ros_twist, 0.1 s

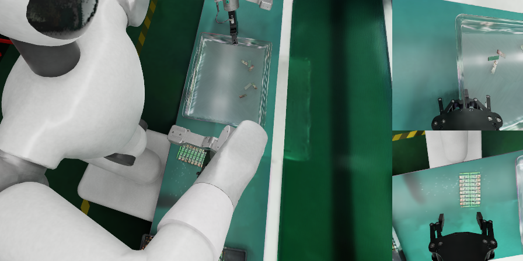R 277 5 105, -29 0 -96, 1 100 -1, 70. L 242 552 26, 32 -26 -91, 13 -94 31, 3. Camera 308 -167 842, -11 33 -94, 95 32 0

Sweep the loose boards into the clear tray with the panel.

right_twist: {linear: {x: 0.000, y: 0.000, z: 0.000}, angular: {x: 0.00, y: 0.00, z: 0.00}}
right_gripper: {position: 0.071}
left_twist: {linear: {x: 0.010, y: -0.001, z: -0.023}, angular: {x: 0.00, y: 0.00, z: 0.00}}
left_gripper: {position: 0.000}
